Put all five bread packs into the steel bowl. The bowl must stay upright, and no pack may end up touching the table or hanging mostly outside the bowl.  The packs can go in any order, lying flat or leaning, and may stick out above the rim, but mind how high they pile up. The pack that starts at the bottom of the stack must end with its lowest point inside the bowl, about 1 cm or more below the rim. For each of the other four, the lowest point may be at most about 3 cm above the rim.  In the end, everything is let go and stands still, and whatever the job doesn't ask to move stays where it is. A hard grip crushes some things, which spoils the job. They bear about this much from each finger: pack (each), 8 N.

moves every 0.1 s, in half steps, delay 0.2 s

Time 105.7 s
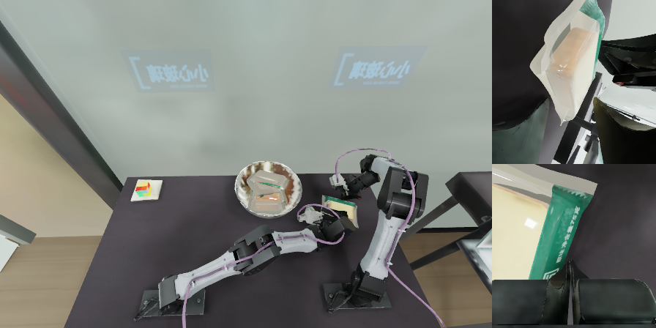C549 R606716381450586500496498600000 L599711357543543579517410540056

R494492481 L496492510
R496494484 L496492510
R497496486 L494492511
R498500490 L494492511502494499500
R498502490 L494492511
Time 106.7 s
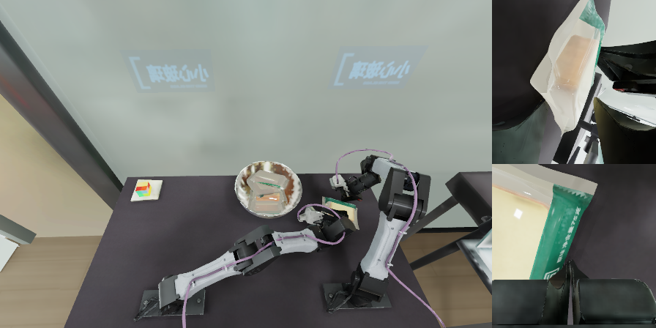C549 R605715377449586498497501600000 L598709358542542580516409539056

R504498516506498498500 L513516473496508502500
R504498516506498498500 L512514471496508502500
R504496516506498500500 L510514477496508502500
R504496516506498500500 L511514478496508502500
R503496514 L509516479496508502500
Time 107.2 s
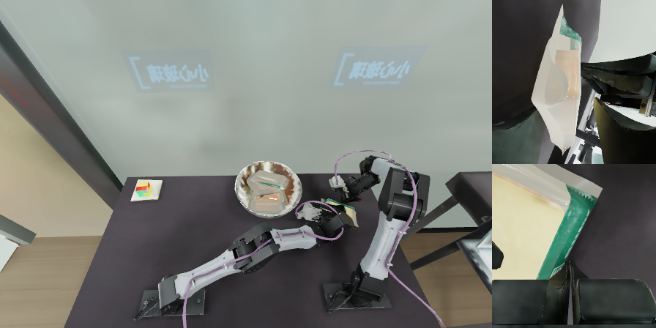C549 R605716376450587496497502600000 L597708362539541583514409538056

R502498510 L506514482496506502500
R500500506 L502514488
L498510496
L496506502
L496506502
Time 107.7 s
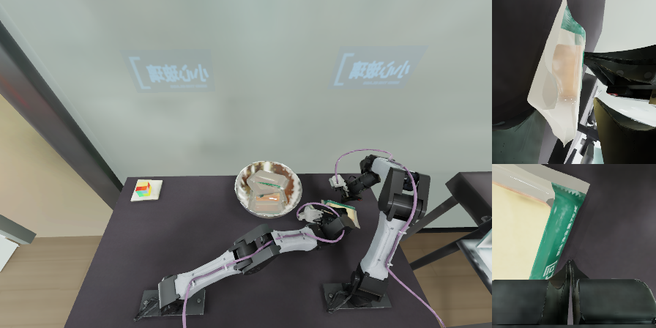C549 R605715377450587498496501600000 L598709359542542581515409539056

L497504503
L497500503
L497500503
R495502489 L497500503
R492502481
R488504470
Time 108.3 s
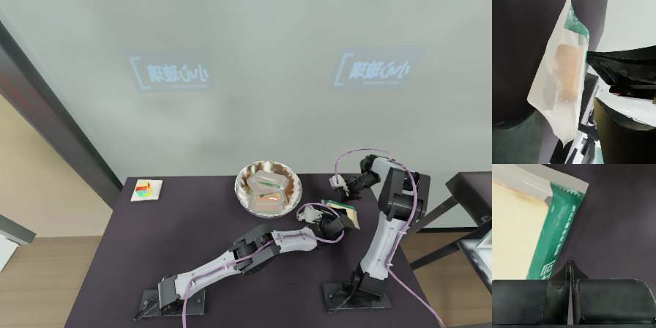C549 R605715378451587498496500600000 L598710359542542580515409540056

R484500461
R487492469 L498492501
R490492476 L497486499
R493492483 L496486495500500500495
R493492483 L496484495502498499495
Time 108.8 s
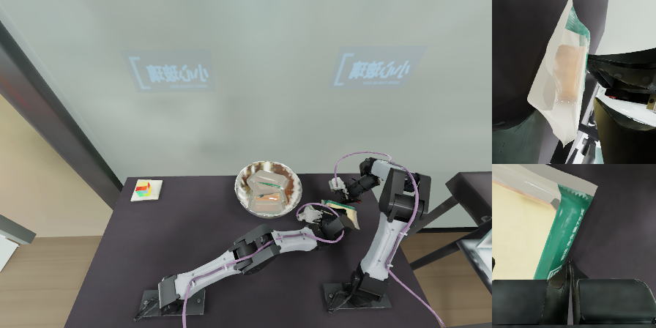C549 R605716376451587498496500600000 L598710359542543580516410540056

R494492485 L498480494501500497495
R495492489 L498478494502500499495
R496492495 L499478492502500499495
R497496497 L500476494504500498495
R497498497 L500474494504500498495
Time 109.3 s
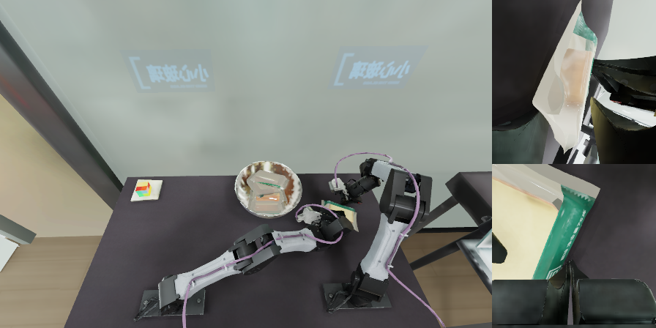C549 R604716374451587498496499600000 L597712359541544580516410541048

L500474496504500498495
L500472496504500498495
L500470496504500498495
L501470497504500498495
L504470498504500498495
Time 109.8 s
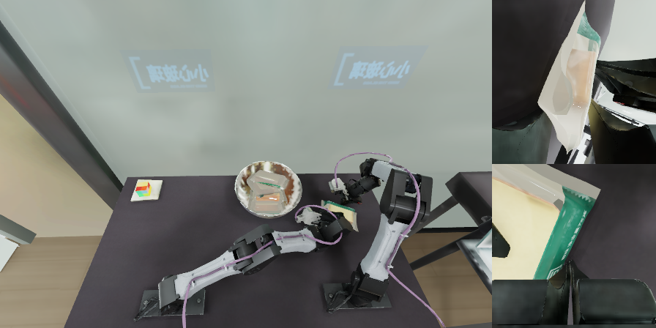C549 R604715374450587498496499600000 L597713358541544580516410541040

L504472498503500497495
L504472500503500497495
L504476500501500497508
L504482500
L503486503501500497508
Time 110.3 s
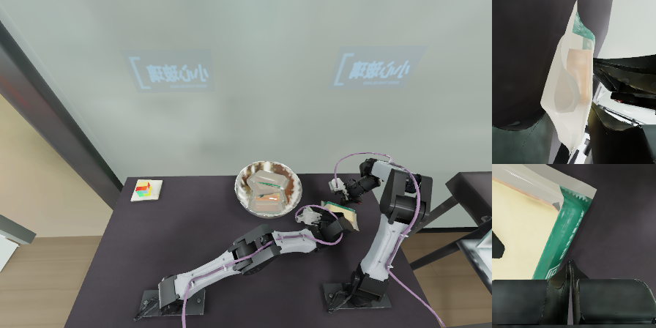C549 R604715374450587498495499600000 L597711358541543580517410540037

L503486503
L503488503
L503488503
L503490503
L503492503
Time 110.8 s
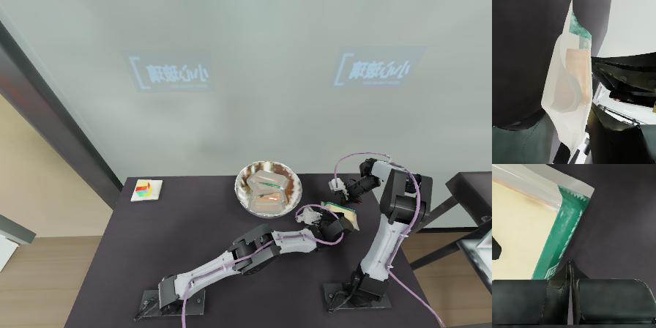C549 R604715374450587498496499600000 L597710357541544580517410540036

L503492503
L503492503
L503492503
L503494501
hold
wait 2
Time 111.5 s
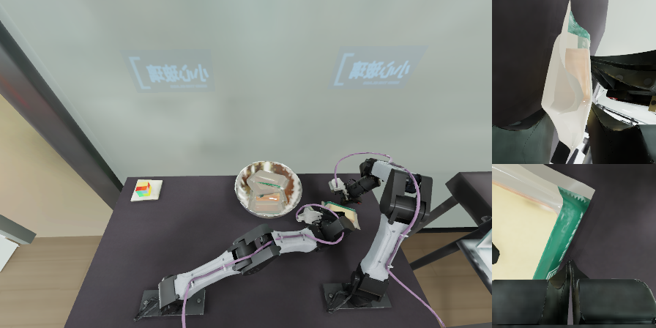C549 R604715374450587498496499600000 L597709358541543580516410540035

R509494518
R518488534500502500500
R542470543507508497500 L500476496
R558466537509516496500 L503454490
R570462512507522497500 L499426483
R584450504509526496500 L502404478
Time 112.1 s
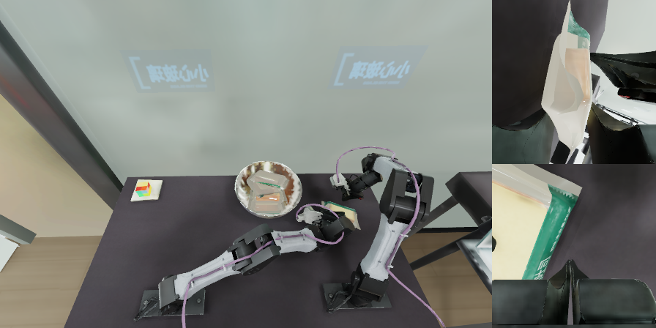C549 R605710377451587500496498600000 L597709358541543580517410540035

R575444504513524495500 L496390476500504500500
R565440510516520491500 L488390477500508504500
R542458513512512493500 L469384478498516512500
R529476512507508497500 L459380478499524518500
R522490511504504498500 L438386480497530525500
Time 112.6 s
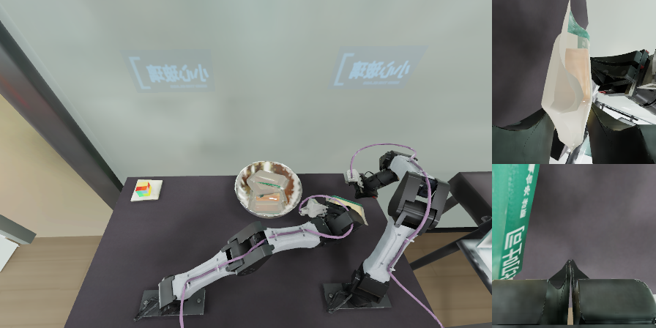C549 R616702376453588510510494599000 L595689354542544580520410539035

R520492511504504498500 L421408487497532534500
R521492513506504498500 L400442509498530542500
R521494513506504498500 L391468523497528546500
R517496510 L383492531496524549500
R509500507 L380500534497522551500
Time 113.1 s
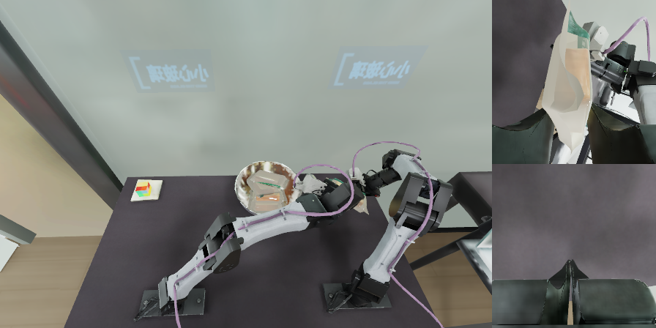C549 R618701376454588512511493599000 L581658352547549573537414534035

R504502505 L376512534491518547500
R502504504 L371520533485514543500
R501504502 L368534526472502533500
R500506500 L365544519461492527500
R500506500 L368562504448474515500
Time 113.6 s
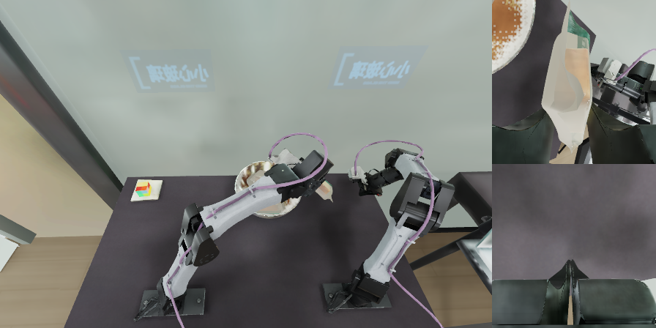C549 R619699377454588514512491599000 L553651360535564568562429534035

R499506498 L372574499438458506500
R499506498 L383580488432440498500
R499506498 L391582482430430494500
R499506498 L418572480441434492500
R499506498 L438560480451442492500
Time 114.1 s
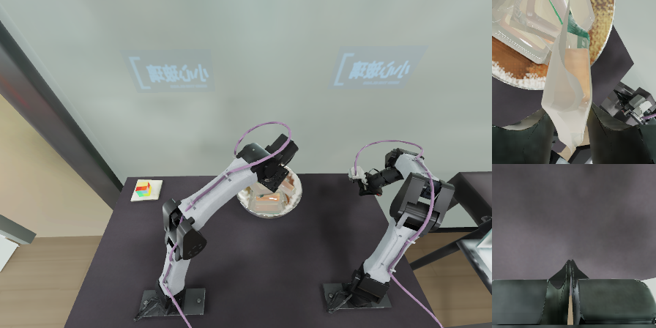C549 R619699377454588514512491599000 L523657362513586549557453567035

R499504498 L467544483467462494500
L485536485477476496500
L492534486483486501500
L492534486484492502500
L490534487484494504500
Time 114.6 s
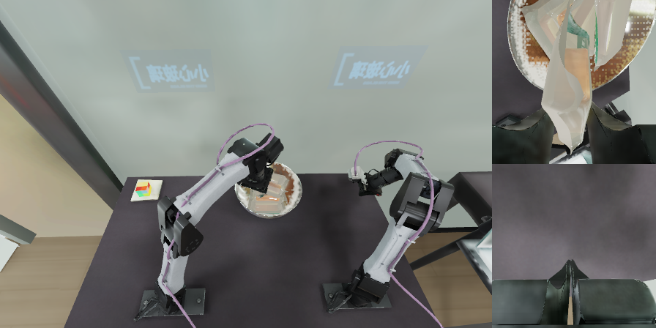C549 R619700377454588513512491599000 L514661360506593536534465587035

L490534487484494504500
L494530492488496503500
L497522497492496501500
L497516499
L500510500
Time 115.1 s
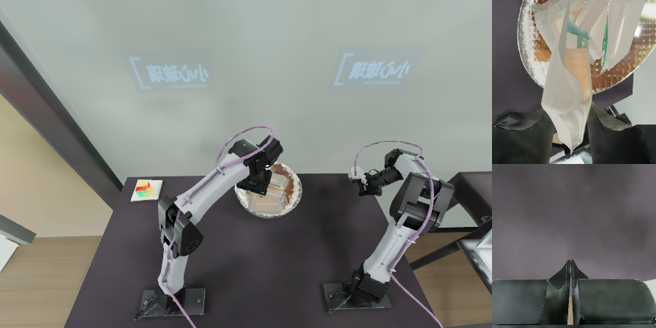C549 R619700377454588513512491599000 L513664359505595531532469590035

L501508502
L501504502
L501504502
L501504502
L501504502
L501504502
L501504502
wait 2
L501504502
hold
L502528499492502501500
L505550496483502501500
L505574496476502499500
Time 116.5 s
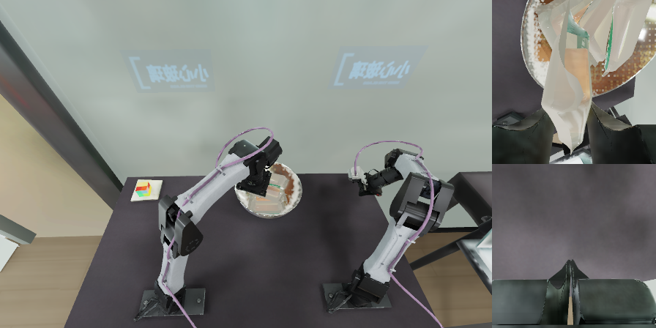C549 R619700377454588513512491599000 L513665358504596529531471590035

L508586494476502499500
L507580495480502499500
L506568493487504499500
L504540494493504499517
L501520493496504500517
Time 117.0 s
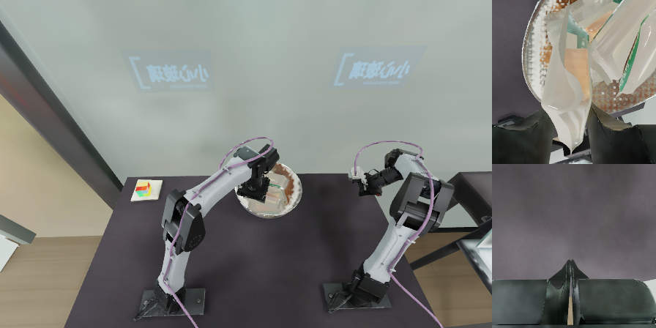C549 R619700377454588513512491599000 L513679359504598519529481594035

L502506495497504499510
L503502497
L502502495
L500502496
hold
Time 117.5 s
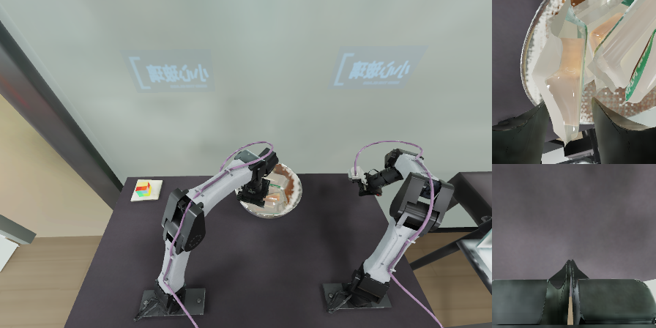C549 R619700377454588513512491599000 L514683359504598517530483594051

hold
hold
hold
L500476496
L503454490
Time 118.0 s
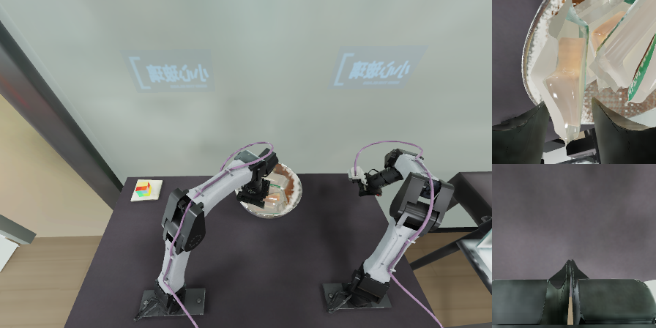C549 R619700377454588513512492599000 L514683358505599516531483594051

L505418487
L514394486508500493500
L516382491517500484500
L516380491521498478500
L512388487523498478500
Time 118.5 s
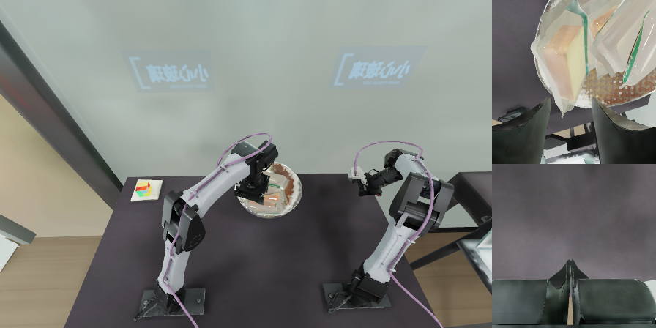C549 R619700377454588513512492599000 L512671356505599516531483594051

L507386484522498476500
L505412485518498482500
L506440489512498487500
L509462490507498491500
L510468492506498493500
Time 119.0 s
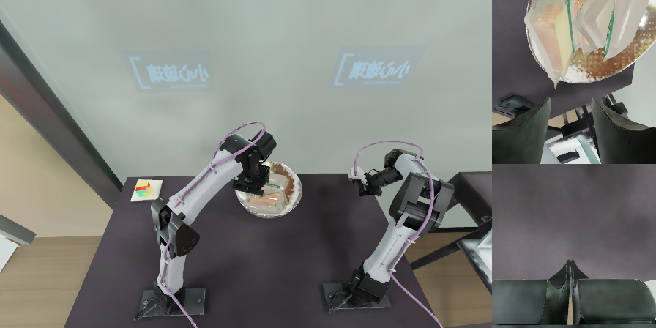C549 R619700377454588513512492599000 L513658356514596525529472591051

L510468492506498493500
L510468492506498493500
L505474491504500494500
L500482494
L498486496
